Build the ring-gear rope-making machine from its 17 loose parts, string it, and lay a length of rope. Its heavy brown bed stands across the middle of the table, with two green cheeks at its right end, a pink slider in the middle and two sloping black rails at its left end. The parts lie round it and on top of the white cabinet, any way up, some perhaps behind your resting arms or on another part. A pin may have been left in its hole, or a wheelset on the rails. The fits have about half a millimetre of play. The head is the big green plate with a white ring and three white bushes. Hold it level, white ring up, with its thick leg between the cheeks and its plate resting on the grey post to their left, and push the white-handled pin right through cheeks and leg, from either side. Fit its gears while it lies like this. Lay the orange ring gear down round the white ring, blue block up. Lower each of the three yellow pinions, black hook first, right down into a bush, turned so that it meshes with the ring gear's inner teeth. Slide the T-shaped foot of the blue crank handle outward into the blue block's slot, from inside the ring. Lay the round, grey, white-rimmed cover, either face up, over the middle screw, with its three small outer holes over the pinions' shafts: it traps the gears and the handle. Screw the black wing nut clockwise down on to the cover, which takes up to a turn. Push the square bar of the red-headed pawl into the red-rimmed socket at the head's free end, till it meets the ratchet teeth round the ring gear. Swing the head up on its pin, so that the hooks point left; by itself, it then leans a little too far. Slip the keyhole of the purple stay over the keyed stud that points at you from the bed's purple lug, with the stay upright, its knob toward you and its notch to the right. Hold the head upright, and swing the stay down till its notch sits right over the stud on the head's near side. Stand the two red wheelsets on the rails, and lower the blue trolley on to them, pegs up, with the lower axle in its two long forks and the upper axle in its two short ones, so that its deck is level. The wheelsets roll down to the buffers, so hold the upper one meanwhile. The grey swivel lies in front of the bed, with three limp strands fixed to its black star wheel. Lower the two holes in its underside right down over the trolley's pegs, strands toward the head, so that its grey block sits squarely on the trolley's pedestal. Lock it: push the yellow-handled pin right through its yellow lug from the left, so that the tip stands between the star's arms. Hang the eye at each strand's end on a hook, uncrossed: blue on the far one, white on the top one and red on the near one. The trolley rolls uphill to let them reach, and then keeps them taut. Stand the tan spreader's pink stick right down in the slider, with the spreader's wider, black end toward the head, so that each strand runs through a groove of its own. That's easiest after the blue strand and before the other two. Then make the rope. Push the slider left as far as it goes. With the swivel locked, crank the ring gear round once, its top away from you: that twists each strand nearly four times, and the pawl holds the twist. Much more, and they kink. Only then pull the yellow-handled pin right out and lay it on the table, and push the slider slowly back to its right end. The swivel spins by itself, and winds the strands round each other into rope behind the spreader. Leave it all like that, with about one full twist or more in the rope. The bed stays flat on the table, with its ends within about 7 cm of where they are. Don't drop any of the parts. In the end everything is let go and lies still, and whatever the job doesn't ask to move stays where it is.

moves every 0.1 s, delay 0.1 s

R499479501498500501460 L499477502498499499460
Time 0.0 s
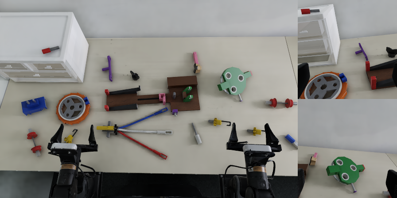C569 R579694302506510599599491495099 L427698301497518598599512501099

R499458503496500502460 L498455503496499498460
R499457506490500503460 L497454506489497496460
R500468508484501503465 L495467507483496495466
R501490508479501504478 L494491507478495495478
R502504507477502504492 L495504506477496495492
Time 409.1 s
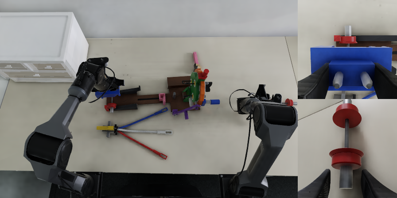C569 R625747342572563530497546411036 L447711345498597524600500507048

R500500500500500500464
R500500500500500500479
R500500500500500500486
R500500500500500500485
R500500500500500500485
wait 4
R500488500
R500476499
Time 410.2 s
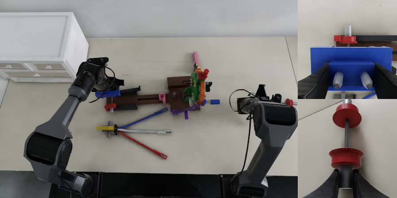C569 R625747342572563530497546411015 L447711345498597524600500507048

R491463511504497500490
R482454522508494499490
R471450532511491500490
R462449538513489501490
R457450537514488502490
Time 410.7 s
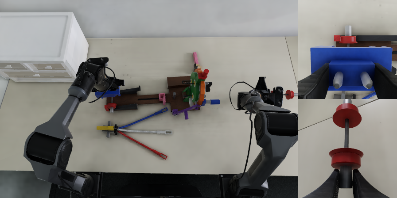C569 R620734349569561539502552415015 L447711345498597524600500507048

R455450535514487502490
R453449532514487502490
R452448529514487502490
R451446525515487503490
R450445522515487503490
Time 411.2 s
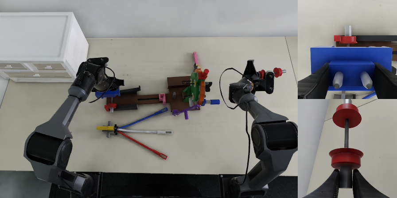C569 R602716363558554561514567427015 L447711345498597524600500507048

R449444518514487504490
R449443515514487504490
R449442511514487504490
R449442508514487504490
R448442504514486505490
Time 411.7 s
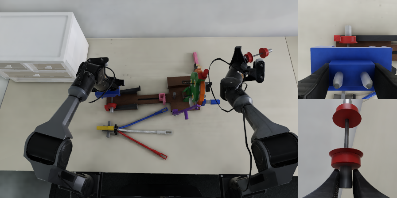C569 R582697370544544579521580444015 L447711345498597524600500507048

R447443501513486505490
R445444497512485505490
R444445494512484504490
R442448490511483504490
R441450488510483504490
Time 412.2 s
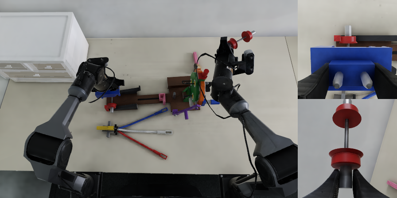C569 R561677371525532591524589462015 L447711345498597524600500507048

R445458487508484503490
R450465487507485502490
R454471487506486501490
R469478490505490501490
R468481489504490500490
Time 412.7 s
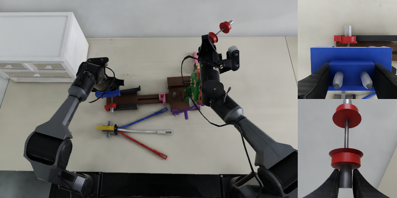C569 R540666368506525597527593474015 L447711345498597524600500507048

R463482488504489498490
R457481486504487498490
R467484489503489498490
R467491490502489497490
R463498489501489496490
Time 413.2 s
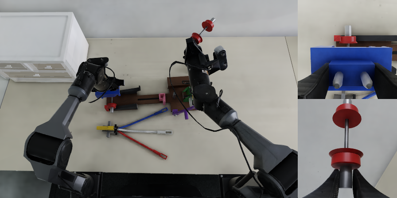C569 R527663364494523597532593480015 L447711345498597524600500507048

R457502488501488495490
R465502490501490496490
R467506491500490495490
R465509491500490494490
R460514489499488492490
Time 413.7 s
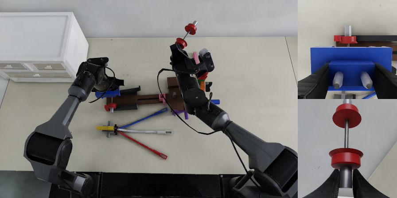C569 R515666361483525595538591483015 L447711345498597524600500507048

R469509491500490494490
R470512491500491494490
R470516490500491493490
R466521489499490491490
R474514491499492493490
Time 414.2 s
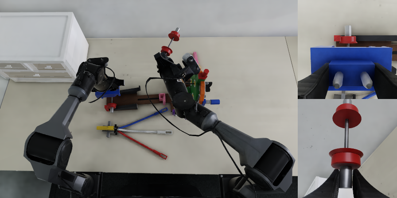C569 R503675358475530592548587484015 L447711345498597524600500507048

R475516490499492493490
R474519489499492493490
R470526488498491492490
R477518490499493494490
R478518489499492493490
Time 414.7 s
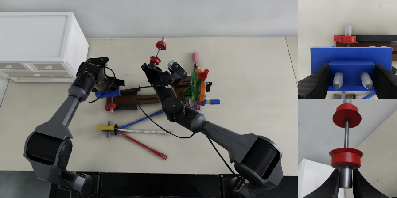C569 R493686354470537588557581485015 L447711345498597524600500507048

R477520488500491492490
R473527485499490490490
R478519488499492493490
R479521486499492493490
R479522485499492493490
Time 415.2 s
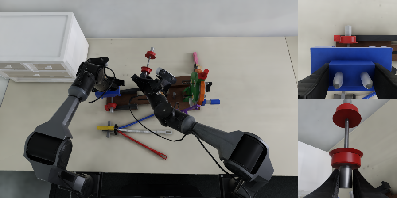C569 R486697350466544583567574488015 L447711345498597524600500507048

R476528482499491491490
R481520486499492493490
R482521485499491493490
R481523483499491493490
R479529480499490491490
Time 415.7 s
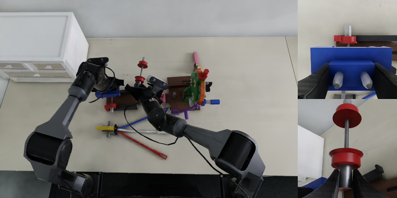C569 R479708346463550578574567492015 L447711345498597524600500507048

R483521483500492493490
R484522482499491493490
R484524481499491492490
R484529478499490491490
R486523481499492493490
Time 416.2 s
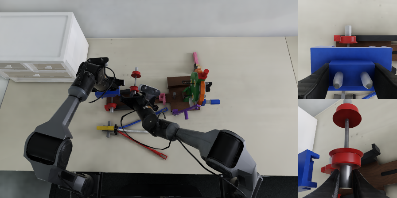C569 R474720339461556573581559498015 L447711345498597524600500507048

R488519484500493494490
R491517486500494495490
R491515487500494495490
R492512489500495496490
R493509492501496498490
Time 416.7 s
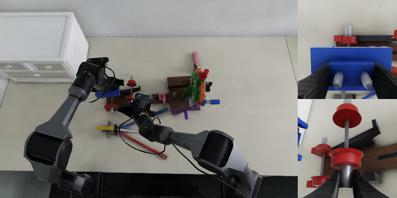C569 R470729334461561569585552502015 L447711345498597524600500507048

R493507494501497499490
R493505495
R494505496
R494504496
R493503497
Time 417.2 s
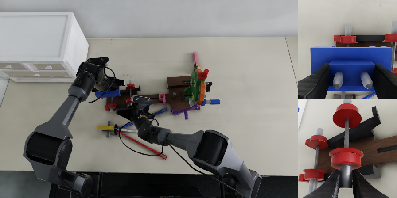C569 R469734333461562568586551504015 L447711345498597524600500507048

R494501497
R494498498
R495495498
R495493499
R496493499
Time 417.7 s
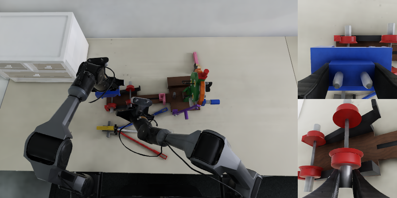C569 R469736332461562567586550504015 L447711345498597524600500507048

R496493499
R496493499
R497494499
R498494500
R499495501
R500496501
R500497501
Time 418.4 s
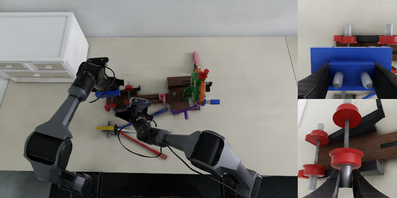C569 R468735332460562568586551505015 L447711345498597524600500507048

R500498500
R500498500
R500498500
hold
hold
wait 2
